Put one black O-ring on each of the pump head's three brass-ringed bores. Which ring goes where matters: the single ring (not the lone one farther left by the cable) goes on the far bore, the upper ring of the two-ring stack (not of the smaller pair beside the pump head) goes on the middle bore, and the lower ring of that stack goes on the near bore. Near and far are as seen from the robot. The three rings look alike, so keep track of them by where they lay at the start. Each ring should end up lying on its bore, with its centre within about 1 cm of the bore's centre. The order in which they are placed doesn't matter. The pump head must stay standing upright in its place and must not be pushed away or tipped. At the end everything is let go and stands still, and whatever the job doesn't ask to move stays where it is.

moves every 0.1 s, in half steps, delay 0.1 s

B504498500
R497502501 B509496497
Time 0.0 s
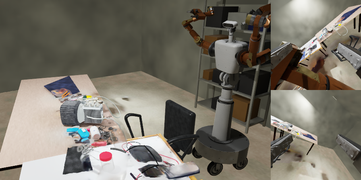C520 R644525918406497467472454584084e648557988 L690526677409528470492560579084e702526639 E500525

R497502501 B513494495
B517493494
B518492494
R497502501 B518492493
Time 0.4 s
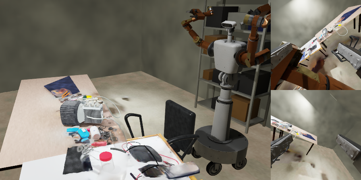C520 R641525919405497468472454585084e646557989 L686526677409528470493560579084e698526639 E500525

B518492493
B517492493
B517493493
B517493493
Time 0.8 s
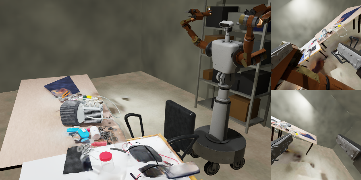C520 R637525921405497469473454585084e644557990 L679526678408528472494560580084e691526640 E500525

B517492492
B517492492
B518492492
B518492493
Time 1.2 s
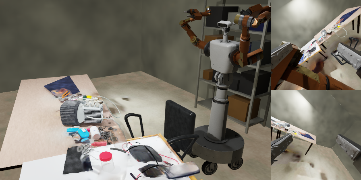C520 R634525923405497470475454585084e642557992 L672526679408528473495560580084e684526641 E500525

B518492493
B518492493
B517492493
B517492492
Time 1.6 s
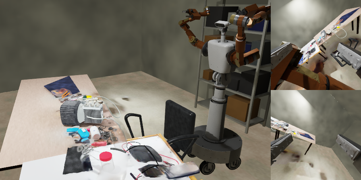C520 R631525924404497471476454586084e639557993 L666526681408528474496560580084e677526642 E500525

B517492493
B517492493
B518492492
B518492493
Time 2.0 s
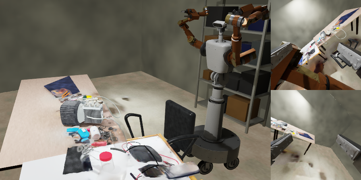C520 R627525926404497473477454586084e637557995 L659526682407528476497560580084e669526643 E500525

B518492493
B518492493
B517493492
B517493492
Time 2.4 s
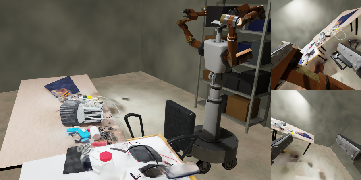C520 R624525928403497474478454586084e635557997 L652526683407528477498560580084e662526645 E500525

B517493492
B517492493
B518492493
B518492493
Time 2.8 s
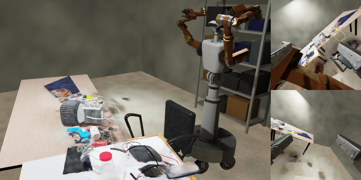C520 R621525930403497476479454587084e633557999 L646526685406528478499560580084e655526646 E500525

B518492493
B518492493
B517492492
B517492492
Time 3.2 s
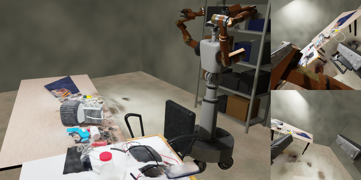C520 R618525932403497477481454587084e630557999 L639526687406528480501560580084e648526648 E500525

B517492493
B517492493
B518492493
B518492493
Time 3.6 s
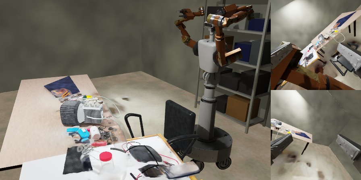C520 R615525934402497478482454587084e628557999 L633526688406528481502560580084e641526649 E500525

B518493492
B518493492
B517493492
B517492493
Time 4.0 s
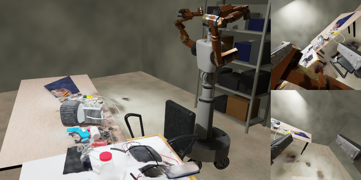C520 R612525936402497480483454587084e626557999 L626526690406528482503560580084e634526651 E500525

B517492493
B518492493
B518492493
B518492493
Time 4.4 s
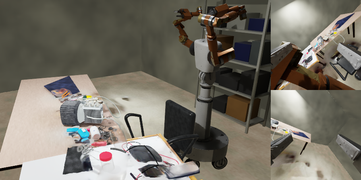C520 R609525938402497481484454588084e624557999 L620526692405528484504560580084e627526653 E500525

B518492493
B517492492
B517492492
B517492492
